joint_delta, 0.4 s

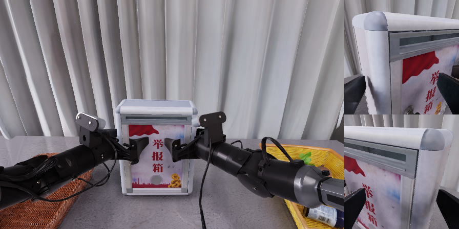R joints 24 101 -70 -31 -20 29, 473 -47 208, 82 56 -12, 56 -83 -4, 101. L joints -13 96 -64 48 -29 -47, 468 99 213, 82 -56 -9, -56 -83 4, 101. Camera 20 -5 461, 92 -2 -38, -2 -100 0

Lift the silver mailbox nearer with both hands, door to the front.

R506517557579375381500 L500523561399382633500
